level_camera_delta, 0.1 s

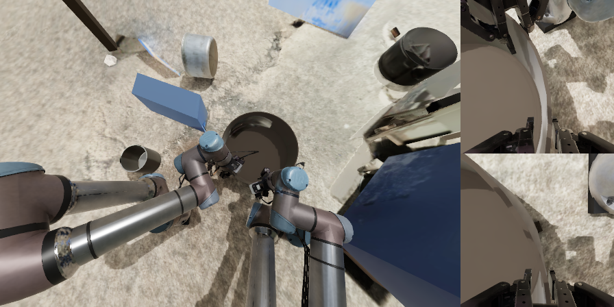R 130 714 30, -18 98 0, -15 -2 -99, 26. L -6 709 85, 26 94 -24, -62 -3 -78, 25. Camera 837, -4 97 26, 100 4 0

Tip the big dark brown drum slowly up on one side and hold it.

R500501500500500500501 L500500500500500500501
